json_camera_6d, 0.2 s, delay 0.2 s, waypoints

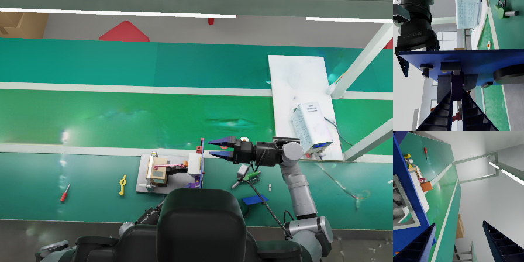R 55 65 1027, -99 -2 11, -8 -58 -81, 69. L -27 217 1083, 75 -60 28, -1 41 91, 14. Camera 1227, 1 -41 -91
{"right": {"position": [0.055, 0.065, 1.027], "rotation": [-0.084, 0.812, -0.577, -0.080, -0.583, -0.809], "gripper": 0.069}, "left": {"position": [-0.027, 0.217, 1.083], "rotation": [0.657, 0.691, -0.299, -0.013, 0.408, 0.913], "gripper": 0.014}}

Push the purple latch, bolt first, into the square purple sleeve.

{"right": {"position": [0.055, 0.065, 1.026], "rotation": [-0.083, 0.810, -0.581, -0.078, -0.587, -0.806], "gripper": 0.070}, "left": {"position": [-0.027, 0.209, 1.087], "rotation": [0.658, 0.690, -0.301, -0.012, 0.409, 0.912], "gripper": 0.000}}
